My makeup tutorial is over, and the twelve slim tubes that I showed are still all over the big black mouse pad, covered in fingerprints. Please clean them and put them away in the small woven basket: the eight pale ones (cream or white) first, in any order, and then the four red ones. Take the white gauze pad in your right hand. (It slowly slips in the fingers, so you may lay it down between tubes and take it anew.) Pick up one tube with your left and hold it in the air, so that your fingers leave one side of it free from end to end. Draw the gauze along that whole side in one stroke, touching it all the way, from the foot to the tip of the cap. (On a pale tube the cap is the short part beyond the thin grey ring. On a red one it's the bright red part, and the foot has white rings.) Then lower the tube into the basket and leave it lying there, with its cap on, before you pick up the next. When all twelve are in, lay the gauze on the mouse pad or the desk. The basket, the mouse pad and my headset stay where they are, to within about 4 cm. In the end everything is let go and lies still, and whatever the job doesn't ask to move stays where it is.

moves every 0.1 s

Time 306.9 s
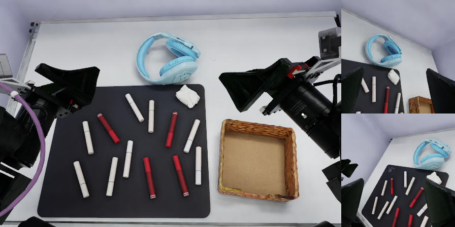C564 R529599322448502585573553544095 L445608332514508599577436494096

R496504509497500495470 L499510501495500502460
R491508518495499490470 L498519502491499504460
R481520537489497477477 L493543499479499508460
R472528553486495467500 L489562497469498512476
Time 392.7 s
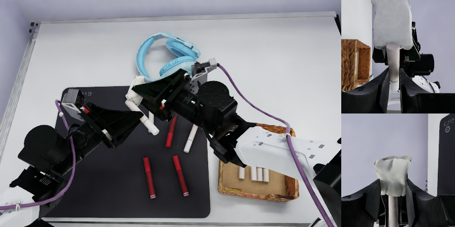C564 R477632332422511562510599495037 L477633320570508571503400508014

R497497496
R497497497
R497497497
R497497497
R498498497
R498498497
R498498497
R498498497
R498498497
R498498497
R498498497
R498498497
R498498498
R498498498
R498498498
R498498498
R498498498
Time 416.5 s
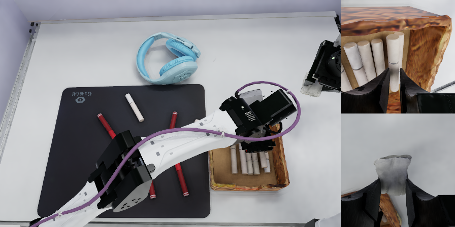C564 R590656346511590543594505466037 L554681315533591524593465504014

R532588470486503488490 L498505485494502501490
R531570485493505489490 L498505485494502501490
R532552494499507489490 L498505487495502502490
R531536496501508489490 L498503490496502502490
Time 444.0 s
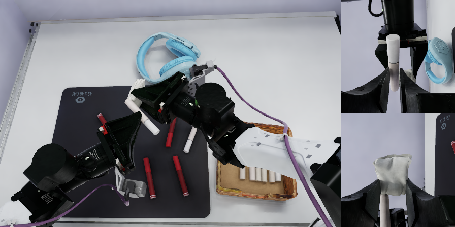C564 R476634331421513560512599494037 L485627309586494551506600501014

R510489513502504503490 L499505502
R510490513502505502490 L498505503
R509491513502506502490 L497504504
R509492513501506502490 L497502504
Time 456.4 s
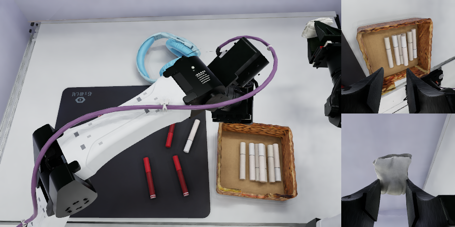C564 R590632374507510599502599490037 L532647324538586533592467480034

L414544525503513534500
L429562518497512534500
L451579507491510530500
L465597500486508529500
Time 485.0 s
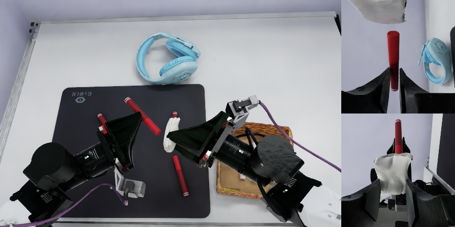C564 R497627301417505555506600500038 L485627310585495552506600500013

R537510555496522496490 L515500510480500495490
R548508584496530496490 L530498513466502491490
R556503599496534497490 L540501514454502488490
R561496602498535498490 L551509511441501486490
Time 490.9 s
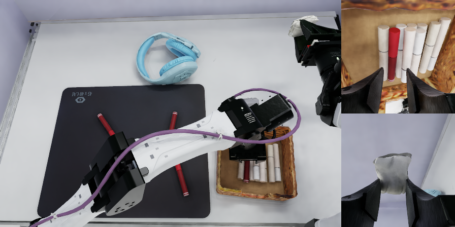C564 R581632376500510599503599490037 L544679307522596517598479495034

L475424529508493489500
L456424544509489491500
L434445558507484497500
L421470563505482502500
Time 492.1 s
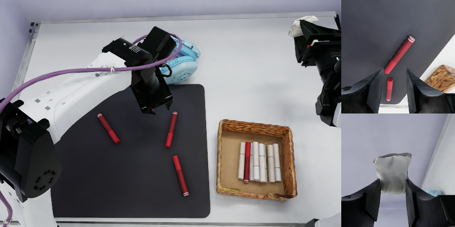C564 R581632376500510599503599490037 L478669339499598521590491542034

L408511499497485509500
L410513494497485509500
L417516488497486508500
L424520484497487508500
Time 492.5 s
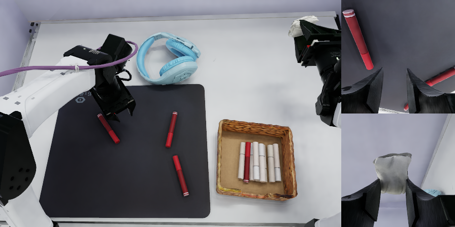C564 R581632376500510599503599490037 L450677335488599511581503558034

L446518487499491506500
L465515492501495504500
L482505499504499502500
L490498502505501502500
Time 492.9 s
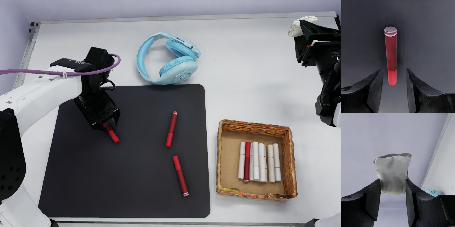C564 R581632376500510599503599490037 L440683331484598507577508563034

L492493503505501501500
L492491502504500502500
L492491500503500502500
L491491499
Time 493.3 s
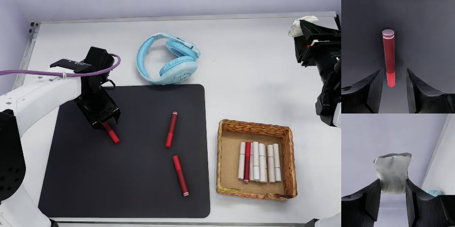C564 R581632376500510599503599490037 L440683332484598509578507563034

L492492499
L494495499
L496500498
L499502497
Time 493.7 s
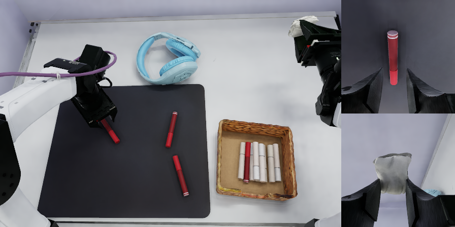C564 R581632376500510599503599490037 L439680333483598512577506563034

L500503497
L500502498
L500502498
L500502498
L500502498
L500502498
L500502499
L500502499
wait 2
L501508499
L501514498
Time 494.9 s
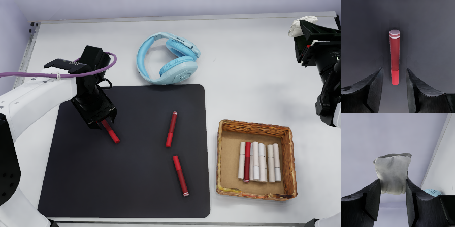C564 R581632376500510599503599490038 L438681332483598511577507563034

L501517498
L502516502
L503511507
L504507508
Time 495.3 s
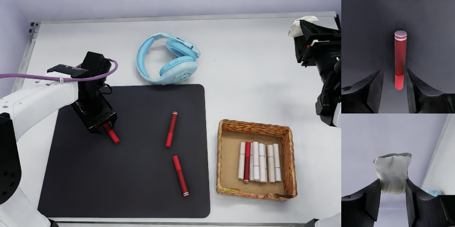C564 R581632376500510599503599490037 L438684330482598509577509563034

L504505508
L503504506
L503504506
L503504505
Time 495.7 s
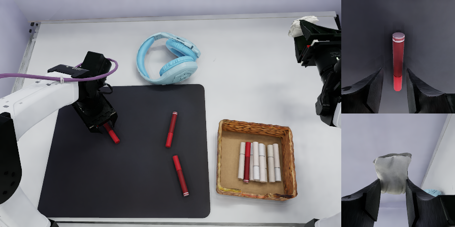C564 R581632376500510599503599490037 L438685331482598510577508563034

L503503505
L502502503
L502500502
L502499501
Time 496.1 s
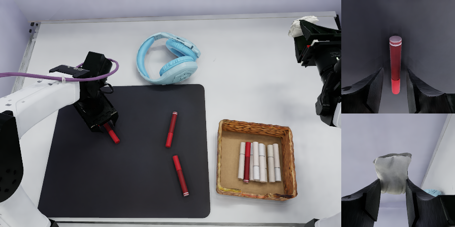C564 R581632376500510599503599490038 L438686332482598511577507563034

hold
hold
hold
L501499500500501499466
L501499500500501499466
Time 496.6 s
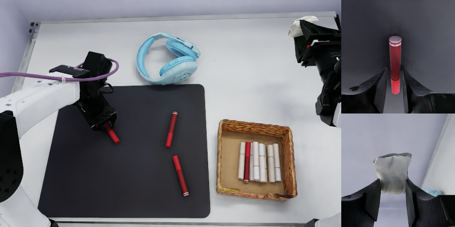C564 R581632376500510599503599490037 L438686332483598511577507563018

L501499500500501499478
L501499500500501500488
L501500500500501500488
L501500500500501500488
R488500500500498500490
R477500500500495500490
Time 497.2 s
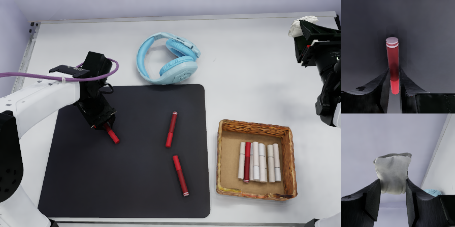C564 R581632376500510599503599490037 L438686332483598511577507563013

R449500498500489500490 L501489501501500499490
R425499496500483500490 L502479502
R407499490500479500490 L519461510515497491490
R402498486500478500490 L536443519528494482490
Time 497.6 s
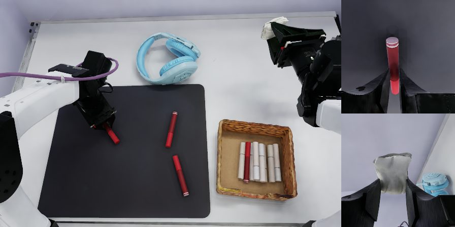C564 R559632375483511598505599490037 L440683332485598513578504563013

R405498479500479501490 L553431523542492470490
R408498475500479501490 L564428523550490461490
R411498469500479501490 L565430516550491454490
R414497465500479501490 L565428512549493449490
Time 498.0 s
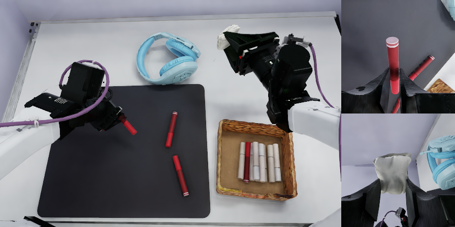C564 R530632368461511591507599491037 L456668333512585551568456559013

R420497462500480501490 L559419501547497444490
R424497460500481501490 L554407491547501441490
R432497459500483501490 L542404480544505443490
R437497458500484501490 L533403472540507446490
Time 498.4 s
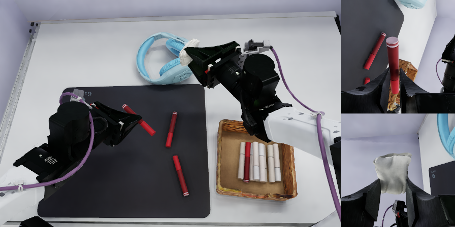C564 R506632357443511581509599493037 L470655327544549575537414535013

R445497459500485501490 L522415473533508455490
R450496460500486501490 L514426474526508463490
R456496462500487501490 L508442485519506474490
R460496463500488501490 L505456491513504482490
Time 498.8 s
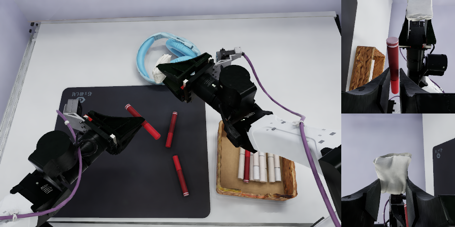C564 R490632345431511572509599494037 L475641321559519579512402515013

R465496466500489501490 L503467496510502488490
R469496468500490501490 L502476497507502491490
R474496472500492501490 L501480497506501493490
R477496474500492501490 L501483497505501494490
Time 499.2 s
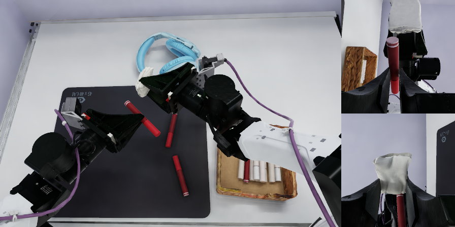C564 R480632337424511565510599495037 L476637321560513579506401512013

R482496479500494501490 L501485497504501495490
R486496483500495501490 L500488498504501496490
R489496487500496501490 L500493499502501498490
R490496488500497501490 L500498499
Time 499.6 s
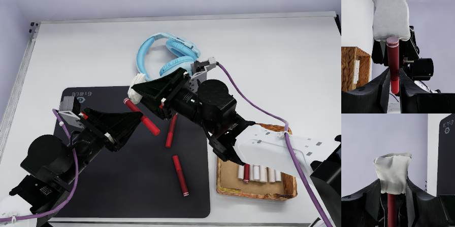C564 R477632333422511562510599496037 L476633320561508579502400508013

R492496490
R494496492
R495496494 L500502500
R496496495 L500503501
R496496494 L500503501
R497496495 L500502501
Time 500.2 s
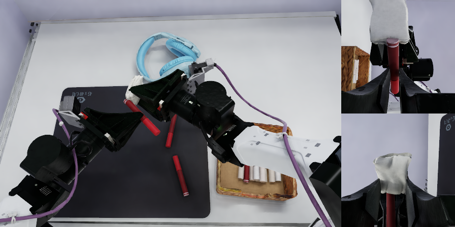C564 R476632332421511561510599495037 L476633320562507578502400508013

R497496496 L500502501
R498496496 L500502501
R498496497 L500502501
R498496497
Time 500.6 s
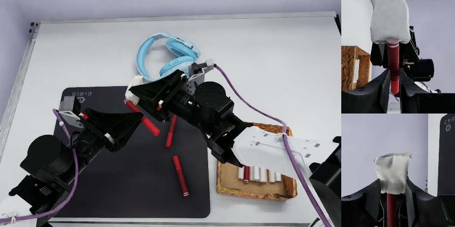C564 R475632332422511561510599495037 L476633320562508578502400508013

R498496497
R498496497
R499496497
R499496497
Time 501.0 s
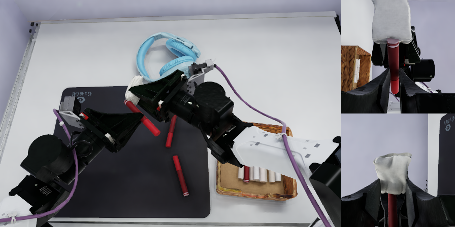C564 R475632332422511561510599495037 L476633320561508578503400509013

R499496497
R499496497
R499496498
R499496498
R499497498
R499497498
R499498498
R499499498
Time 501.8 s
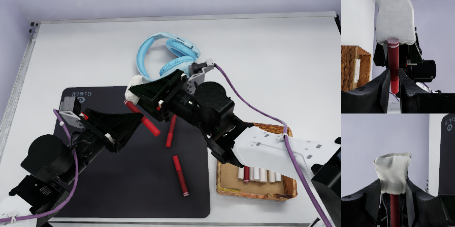C564 R475631331422510561509599495037 L476634320561509578503400509013

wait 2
R499501499
R499502499 L500498500
R499502499 L500498500
R499502499 L500497500
R499502499 L500497500
R505502492 L500497500
R510502485 L500497500
R519502477 L500497500
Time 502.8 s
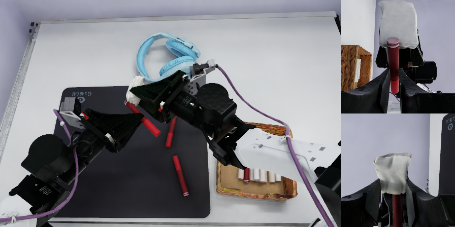C564 R477631330422510561509600496037 L476634320562509578503400509013

R524502472 L500497500
R526502470 L500497500
R526503470 L500497500
R526504470 L500497501
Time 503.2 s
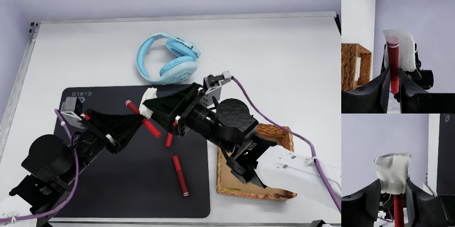C564 R485630321421509561509600496037 L477634319563509577503400509013

R526504471 L498497502
R526505471 L496497504501497499490
R526506471 L495498505501496499490
R525509472498499498490 L495498505501496500490
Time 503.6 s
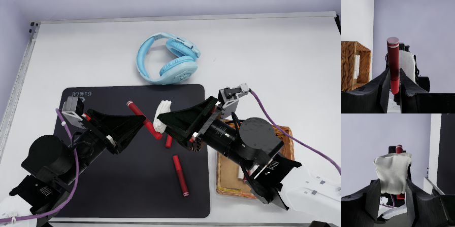C564 R493628311421506561506600499038 L478633318565508576503400509013

R525512473497499497490 L495499505500496500490
R524512488497502497490 L495500505500496500490
R526513506496507496490 L498500502
R538502543498519498490 L513497502499504503490
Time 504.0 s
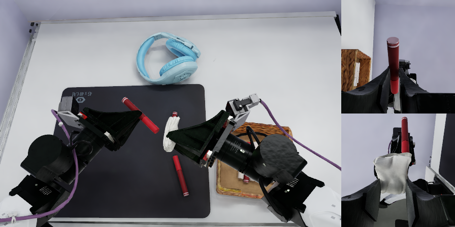C564 R497625302417503555504600501038 L475633321559508581502400508013

R549493568500528499490 L525493505497508506490
R561481583503534502490 L545490513494512511490
R565466586506535504490 L560495516491516517490
R569454583509535505490 L576505515488519523490
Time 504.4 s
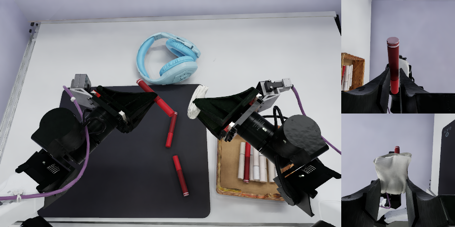C564 R513619320432499574503600504037 L487623329563512577508401509013

R573451580510534505490 L583514512486521527490
R579451573511534505490 L588525504486522530490
R584450568511534504490 L588534497486523532490
R589449560512533504490 L585546486486524533490
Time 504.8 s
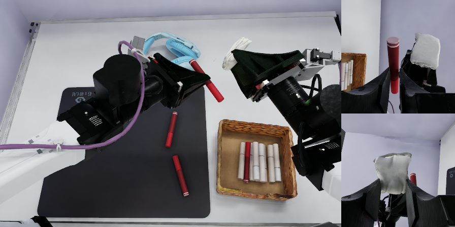C564 R533605338454488588501599514037 L516621335571531564531406512013

R593446554513533504490 L582554479486525534490
R595448545514533503490 L576563468486526535490
R596449539513532502490 L571568460487526535490
R585456529512528502490 L561577450487527535490
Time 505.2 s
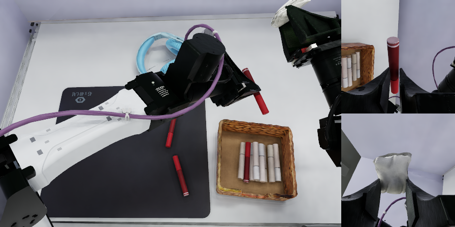C564 R556590348477476594505596526037 L544631332571553546556418509013

R577461522510525502490 L553582444487527535490
R563471516508521502490 L539589441487526534490
R555478513506519502490 L529592440487524533490
R544485511504516502490 L513591445487520530490
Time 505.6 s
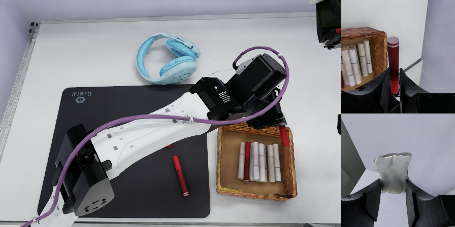C564 R569582351488468594509594533037 L561653321561573529577436500013

R535490510503513502490 L503585451487517526490
R529494509502512502490 L493573461488513522490
R527495509501511503490 L489560469489510517490
R528495509501511503490 L489542476490507512490
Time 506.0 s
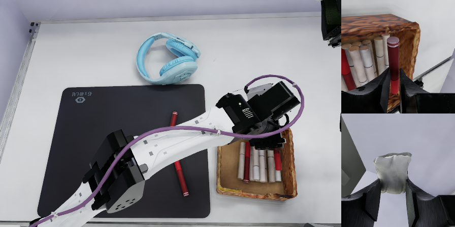C564 R570581351489467594510594534037 L562673313549585520587451497013

R527495509501511503490 L491530478491506509490
R525496508501510503490 L493520479492506507490
R519497506501508502490 L494516480493506505490
R512498503501506502490 L494514480493506505490
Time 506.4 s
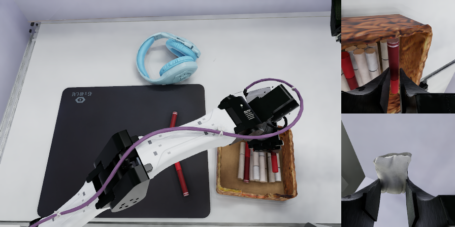C564 R576581353496467594511594533037 L561676313547587519588453497013

R507498501501504501490 L494514479493506505490
R503498500 L494513479493505505490
L494514479493505505490
L494512482494505504490
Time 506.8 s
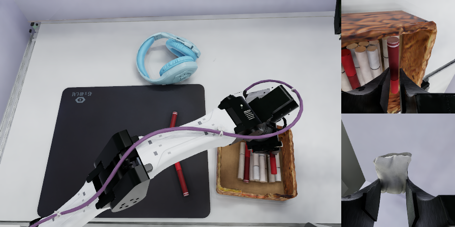C564 R577580353500466594511594534037 L560676312546587516589454497013

R498500500 L495511487495504503490
R497500499 L497508490497502502490
R498500500 L498506494
R498500500 L498506497
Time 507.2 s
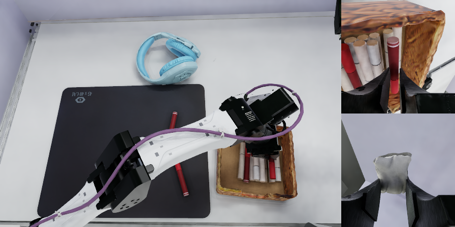C564 R577580353500466594511593534037 L560678308545589512589455495013

R498500499 L497505499
R498500499 L497504501
R498500500 L499502502
R498500500 L501497503
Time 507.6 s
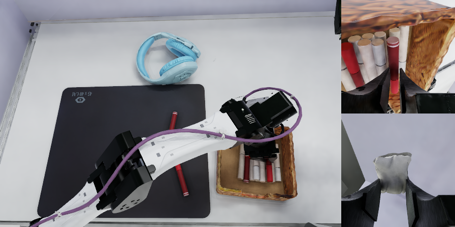C564 R577580353500466594511593534037 L559680307543590510590458496013

L502495503
L503495503
L503496502
L503496502
L502496502
L502496503
L502496502
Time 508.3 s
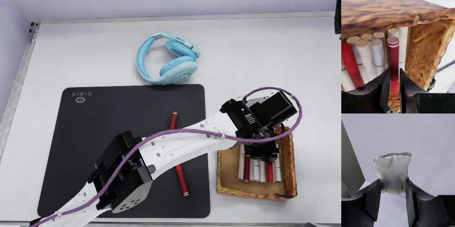C564 R577580353500466594511593534037 L559680308543590511590457496013

L501496501
L501497501
L501497501
L501497500500500500522
L501497500500500500522
L501497501500500500520
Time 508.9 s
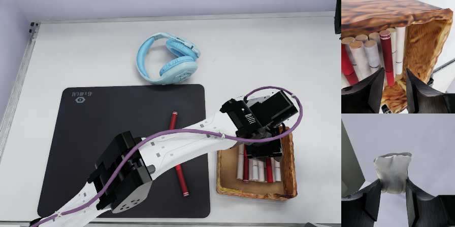C564 R577580353500466594511593534037 L560679308544589511590456496033

hold
L498500500
L498501499
L498503499
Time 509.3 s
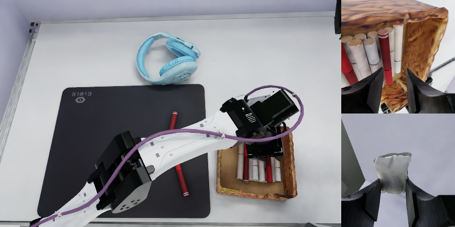C564 R577580353500466594511593534037 L560679308544589511590456496033

L499493499501501499500
L501482501502500497500
L497455501504499494500
L493430501506498491500
L470420498505493496500
